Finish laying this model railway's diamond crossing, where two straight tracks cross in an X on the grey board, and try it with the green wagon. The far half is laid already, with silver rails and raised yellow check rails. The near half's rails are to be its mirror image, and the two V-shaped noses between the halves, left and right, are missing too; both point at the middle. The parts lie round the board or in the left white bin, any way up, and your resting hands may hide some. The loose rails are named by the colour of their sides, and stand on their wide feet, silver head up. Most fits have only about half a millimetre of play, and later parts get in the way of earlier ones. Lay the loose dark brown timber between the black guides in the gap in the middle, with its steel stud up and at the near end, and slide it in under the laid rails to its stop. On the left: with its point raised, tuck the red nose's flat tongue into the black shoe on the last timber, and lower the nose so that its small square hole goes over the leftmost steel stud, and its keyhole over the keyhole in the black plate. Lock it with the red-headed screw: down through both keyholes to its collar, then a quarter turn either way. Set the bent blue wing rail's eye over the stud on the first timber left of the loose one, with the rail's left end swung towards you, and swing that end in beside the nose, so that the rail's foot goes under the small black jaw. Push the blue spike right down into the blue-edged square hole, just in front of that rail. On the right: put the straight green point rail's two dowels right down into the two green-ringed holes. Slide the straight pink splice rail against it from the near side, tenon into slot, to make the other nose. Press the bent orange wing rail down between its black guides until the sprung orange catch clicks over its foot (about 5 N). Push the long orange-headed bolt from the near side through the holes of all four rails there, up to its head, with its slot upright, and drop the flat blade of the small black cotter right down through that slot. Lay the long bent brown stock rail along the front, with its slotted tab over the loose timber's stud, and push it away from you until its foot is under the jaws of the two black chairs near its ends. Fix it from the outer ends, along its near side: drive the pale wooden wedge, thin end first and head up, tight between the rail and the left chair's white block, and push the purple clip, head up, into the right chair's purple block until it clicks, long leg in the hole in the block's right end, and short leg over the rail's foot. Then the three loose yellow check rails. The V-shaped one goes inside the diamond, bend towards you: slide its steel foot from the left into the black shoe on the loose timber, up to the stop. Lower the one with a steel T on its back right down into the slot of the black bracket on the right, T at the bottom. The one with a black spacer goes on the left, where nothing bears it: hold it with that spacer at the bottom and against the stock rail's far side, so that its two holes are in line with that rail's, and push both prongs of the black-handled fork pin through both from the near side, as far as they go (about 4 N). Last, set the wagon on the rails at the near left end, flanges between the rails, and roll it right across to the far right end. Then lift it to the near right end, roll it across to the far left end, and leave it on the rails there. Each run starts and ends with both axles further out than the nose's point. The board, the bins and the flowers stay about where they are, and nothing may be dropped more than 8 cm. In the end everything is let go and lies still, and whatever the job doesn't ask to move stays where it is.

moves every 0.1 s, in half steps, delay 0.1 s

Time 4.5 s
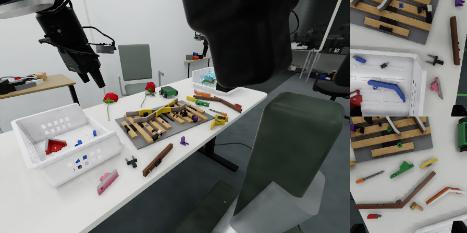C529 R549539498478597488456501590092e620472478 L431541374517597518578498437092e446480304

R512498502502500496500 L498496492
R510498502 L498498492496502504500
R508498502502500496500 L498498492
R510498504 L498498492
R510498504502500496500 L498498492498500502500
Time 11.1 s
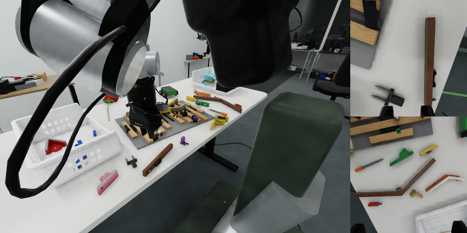C529 R555537500484598492457500590092e621469477 L473587366503600503584499445029e469507303

L520520500498498502500
L520520500
L518516500
L514514500
L514516500498496500500
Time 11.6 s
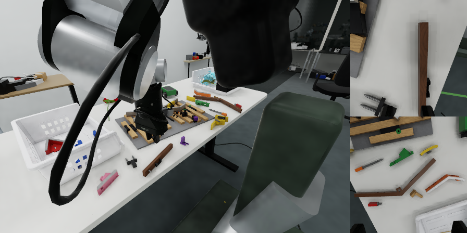C529 R555537500484598492457500590092e621469477 L477592366502600502584499446029e473510304

L514516502
L514512502
L510510502
L510510502
L510510500
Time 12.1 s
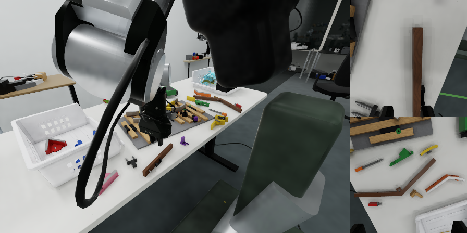C529 R555537500484598492457500590092e621469477 L480595366502600501585499447029e475512305

L510510500
L508508500498498500500
L506506500
L506506502
L504506502
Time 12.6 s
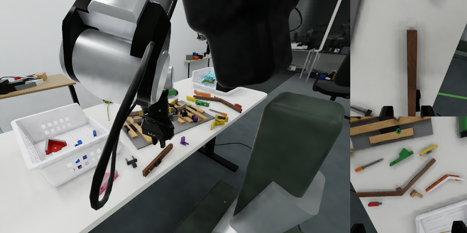C529 R555537500484598492457500590092e621469477 L482597366502600500585498448029e477513305

L506506502
L504506502500498502500
L506506502
L508506500
L508506500
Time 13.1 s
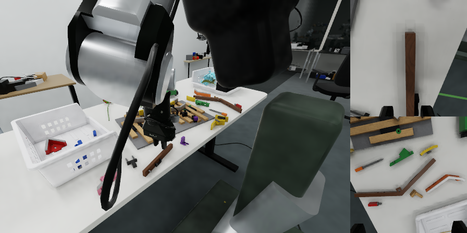C529 R555537500484598492457500590092e621469477 L483599366501600500585499448029e478514306

L506506502
L506506502
L504506502
L504504500
hold
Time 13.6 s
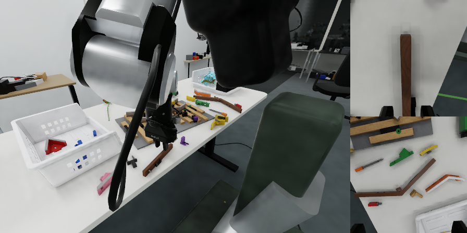C529 R555537500484598492457500590092e621469477 L485600366502600500585499448029e479514306

hold
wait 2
L500510502
L498522500500500502500
L496526502
L498524502502502502500
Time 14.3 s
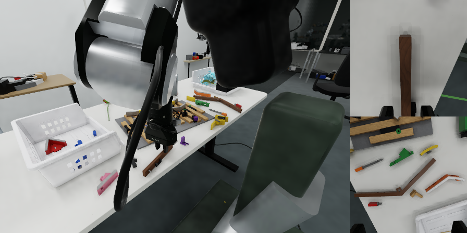C529 R555537500484598492457500590092e621469477 L485603366501600500586499448029e480515307

L498524502
L500522500
L500514502
L500512504
L498514502
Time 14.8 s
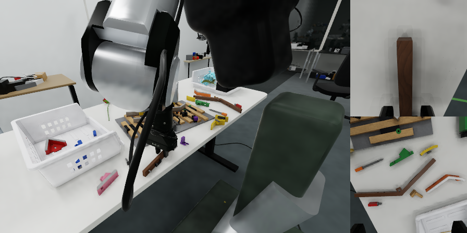C529 R555537500484598492457500590092e621469477 L485608366500600501585500448029e481516308

L498510502
L498506502
L500504502
hold
L500500502500500500471
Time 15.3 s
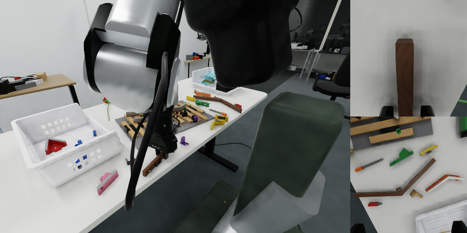C529 R555537500484598492457500590092e621469477 L484610366500600501585500448029e481517309

L500500502500500500471
L498500502500500500485
L498500500500500500489
L500500500500500500489
L500500500500500500489
L500490500
L500482500
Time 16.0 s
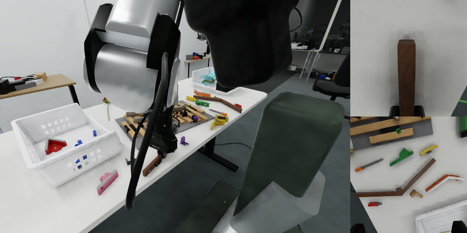C529 R555537500484598492457500590092e621469477 L485610366500600501585500448012e481517309

L498466498
L498454498
L498472498
L500492498
L500500496
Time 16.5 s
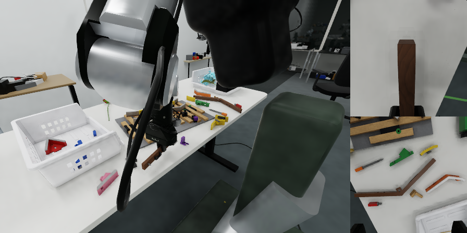C529 R555537500484598492457500590092e621469477 L484603366500600501585500448012e480515307

hold
hold
R494504492496504500460 L500498504500494498490
R488508482492510498460 L500494512502490494490
R486508482492508498460 L500494514502490494490
R484506484494506500476 L496494518502488494490
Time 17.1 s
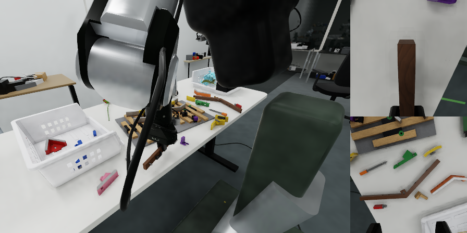C529 R553538498485598489460504592052e620470478 L485602367503600501587498452012e480515307

R484506482494508500489 L499492522502486492490
R481508478492508500500 L497492524502486492490
R479508474490508500500 L499492524502486492490
R484506480494506500500 L498494518502490496490
R486506482494506500500 L498494518502490496490
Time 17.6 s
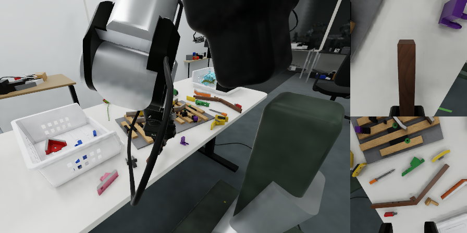C529 R550540493485598484467510594035e618471480 L484600372509600503592492462012e480517309

R483508478492506500500 L500494520502488492490
R481510476492506500500 L499494524502486492490
R481510476492508500500 L499492524502486494490
R481508478492508500500 L499492522502488494490
R481508476492506500500 L499492522502488494490
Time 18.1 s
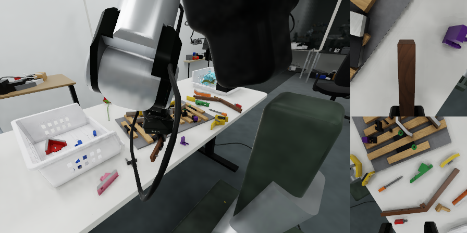C529 R546543487485597479474517595035e615475481 L485599377515599506595487473012e480519312

R481508476494506500500 L499492522502488494490
R481508476494506500500 L501492524504488492490
R481508474492506500500 L499494524502488492490
R481510474492506500500 L499494524502488494490
R488506482494504500500 L498494516502492496490
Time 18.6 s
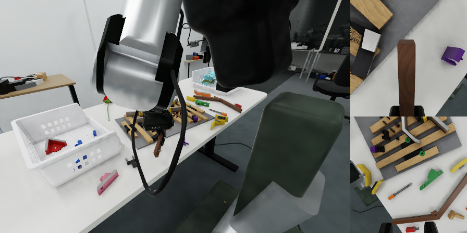C529 R542545482484595474481523595035e613479482 L485597382521597509597481483012e480520315

R488506484496504500500 L500494514502492496490
R483508478494506500500 L498494520502490494490
R481508474492506500500 L501492524502488492490
R481508474492506500500 L499492524502488494490
R481508476494506500500 L499492524502488494490
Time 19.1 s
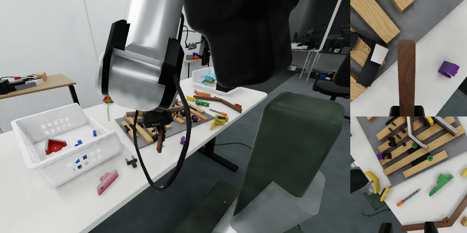C529 R539547477483594470486528595035e611483482 L484595386525596512597476492012e481522317

R486506482496504500500 L498494518502490494490
R486506480494504500500 L500494518502492494490
R483508476494506500500 L500492520502490494490
R481510474494506500500 L499490524502488494490
R481510474492506500500 L499492524502488494490
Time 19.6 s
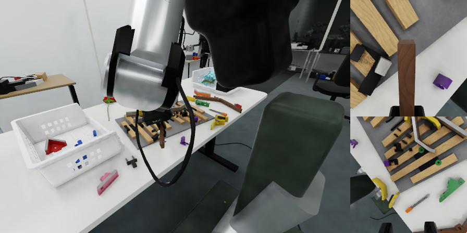C529 R535549471482592466492533594035e608486481 L484593391529594516596471501012e481523320

R479508474492506500500 L501492524502488492490
R484506482494504500500 L500494518502492494490
R486508482496504500500 L498494520502492496490
R484510480494506500500 L501492522502488494490
R481508474492506500500 L501490524502488492490
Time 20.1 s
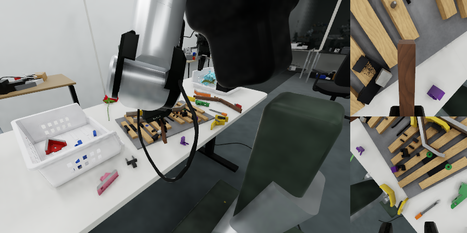C529 R532551466481591462497538593035e606491481 L484592396532593520593466509012e482525322

R481508476492508500500 L499490524502488492490
R481510476494506500500 L499490524502488494490
R486508482496504500500 L500494518502492496490
R484506480494504500500 L500494518502492494490
R481508478494506500500 L501492522502488494490
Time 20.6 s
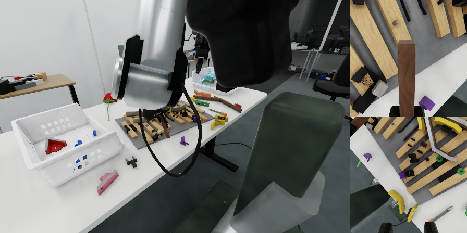C529 R528553461480589459502543590035e604495480 L484590401535590525590460518012e483526325

R481510476494508500500 L499490526502488494490
R481510476492508500500 L501492524502488492490
R481510474492506500500 L499492524502488492490
R486506482494504500500 L500494518502492496490
R484506482494504500500 L500492520502492496490
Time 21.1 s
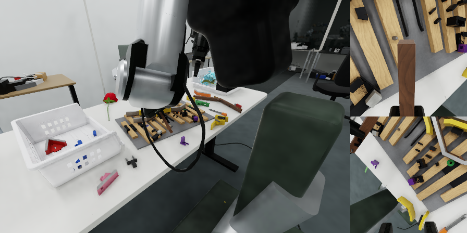C529 R525556455478587455508548588035e601499478 L484588406538588529585455527012e484527328

R481508478494508500500 L501492522502490494490
R481510474494508500500 L499490524502488492490
R483510474492506500500 L499490524502488492490e490500508
R481510474492506500500 L499490524502488494490e488500506
R486508482494506500500 L498494516502492496490
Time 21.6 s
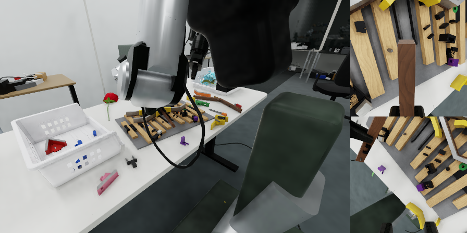C529 R521558450476584452513552584035e599503476 L484586412540585534579449535012e484528331

R486506480494506500500 L500494516502492496490
R483510478494506500500 L501494522502488494490
R483512474492506500500 L499492526504488492490
R483512474492508498500 L499490526502488492490e488500506
R483512474492508498500 L499490524502488494490e486498504
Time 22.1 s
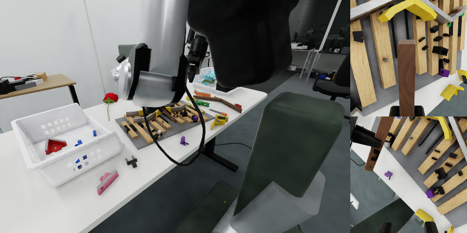C529 R517560445473582449518556581035e597506474 L484584416541582539572444541012e484528333

R488506482494506500500 L498494514502494498490
R488506484494506500500 L500496514502492496490
R486510480492508500500 L501492522502488492490
R483512474490508498500 L501490526502486492490
R483512474490508498500 L499490526504486492490e490498504
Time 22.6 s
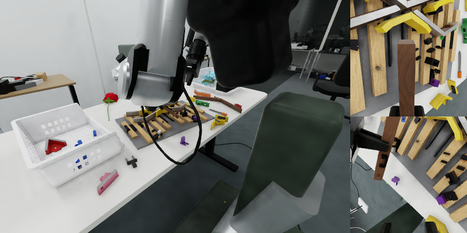C529 R514562440471579446524561576035e596510472 L484583421541580544565440548012e483528334

R483510478492508500500 L499492522504488494490e486496500
R486510480494506500500 L498494516500490496490
R488512480494506498500 L500494518502490494490
R488510480492506498500 L500492520504490494490
R490510482494506500500 L498494518502490494490
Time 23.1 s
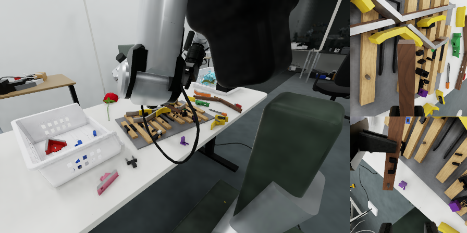C529 R510565435468576443529565570035e594513468 L484581426541577550556436553012e482529335

R490508484494506500500 L500494516502492494490e486498500
R492508484494504498500 L500494516502492496490e482496498
R492506486496504498500 L498496510500494498490
R492506488496504500500 L500496510500494496490
R492506490 L498496510502494496490
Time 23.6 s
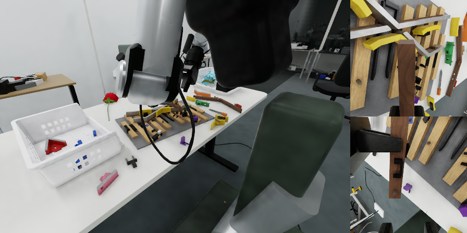C529 R508567432466574441532568566035e593515466 L484579429540574553548433557012e481528335

R494506490496502500500 L498496510502494498490
R494504490 L500496510502494498490e490496498
R494504492498504500500 L502496508e486496496
R494506492 L500498504500498498490
R496506492496502500500 L500496508500496496490
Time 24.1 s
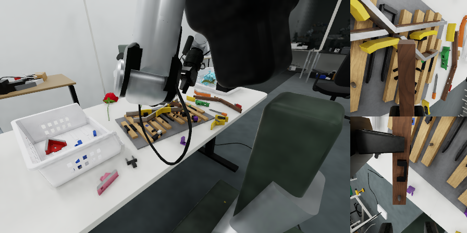C529 R507568430465573441534569564035e592516465 L483579431540573556544432558012e480528335

R496504492 L500496508
R496504492498502500500 L500496510502496498490
R494504492498502500500 L498496510502494498490
R494504490496502500500 L498496508502494498490e492498496
R494504492 L500498506502496498490e488496496
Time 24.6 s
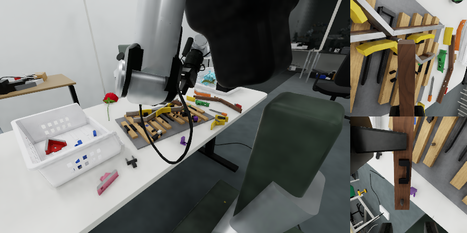C529 R506569429464572440535570563035e592517464 L483578433539572558540430560012e481528336

R496504492498502500500 L500498504500498498490
R496506492498504500500 L500498506500496498490
R496504494 L500498506
R498502496 L502498504
hold
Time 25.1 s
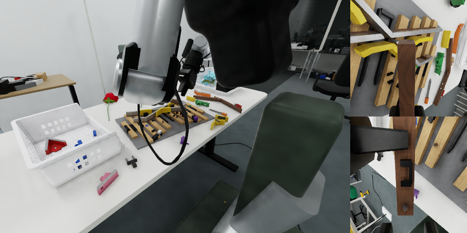C529 R505570428463571440536571561035e592518462 L483578433539571559538430560012e480528335

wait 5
R496506494
R492510488
R490510486498502500500
R490508490
R492508490
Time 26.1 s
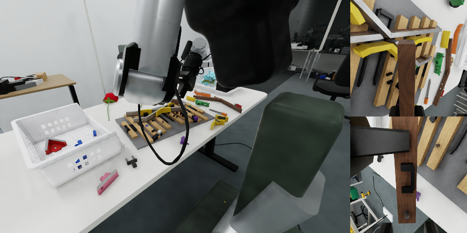C529 R504572425462570440537571560035e591520461 L483578434539571559537430560012e480528335

R494508490
R494506492
R494506494
R494504494
R494504494
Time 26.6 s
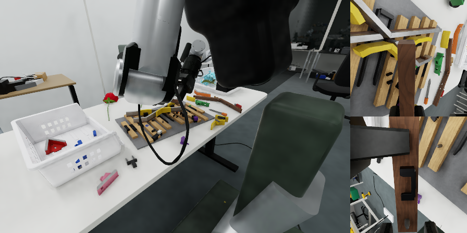C529 R502574423462570440537571560035e589521460 L483578434539571559537430560012e480528335

R494504496500500500500
R494504496
R496504496
R496504494
R496504496
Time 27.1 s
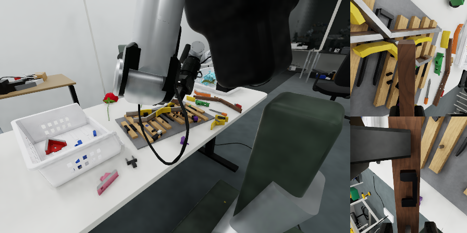C529 R501576422462570440537571560035e588521459 L483578434539571559537430560012e480528335

R496504496
R496504496
R494504494
R494504494
R496504496
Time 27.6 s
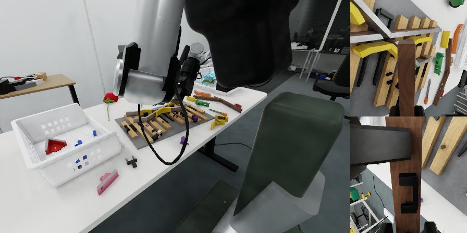C529 R501577421462570440537571559035e587522458 L483578434539571559537430560012e480528335

R498502498500500502477
R498500500500500500477
R500500500500500500489
R500500500500500500489
R500500500500500500489
hold
L500500500500500500514
L500500500500500500511
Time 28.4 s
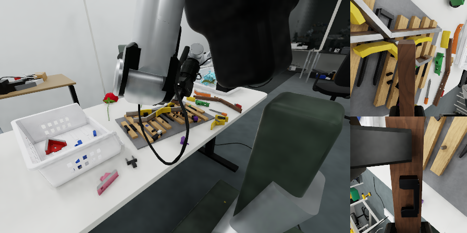C529 R500577420462570440537571559024e587522457 L483578434538571559537430560012e480528335

L494492494500500498508
R498500500 L490482486
L484482480
L488484480
L488484480
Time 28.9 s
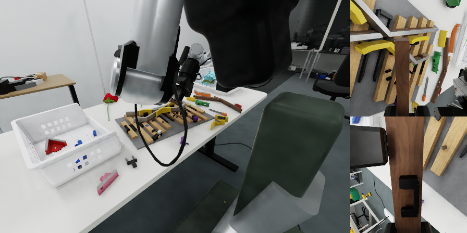C529 R500578420462570440538571559024e587522457 L482574432539570559537429560021e479527333

L488484480
L485482478
L488484480
R504506494504502496490 L489492476
R508510488506504492490 L493500470
